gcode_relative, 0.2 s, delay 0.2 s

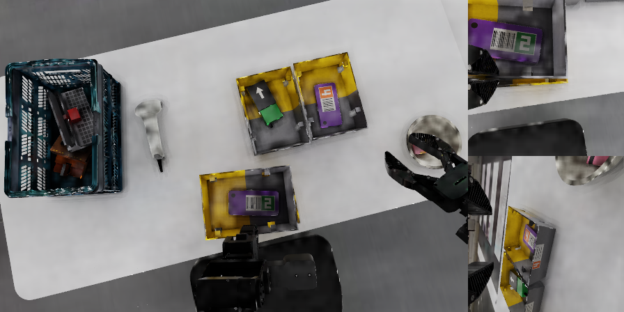R 391 -341 169, 75 28 -60, -35 94 -1, 58. L 288 13 125, 16 -23 -96, -97 14 -20, 3. Camera 384 24 853, 11 -2 -99, -25 -97 -1

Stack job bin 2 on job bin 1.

T1 G91 G1 X0.3 Y0.2 Z0.3 A0.0 B0.0 C0.0 S57.9
T2 G91 G1 X-1.9 Y-6.2 Z0.0 A-0.1 B0.4 C1.2 S0.0
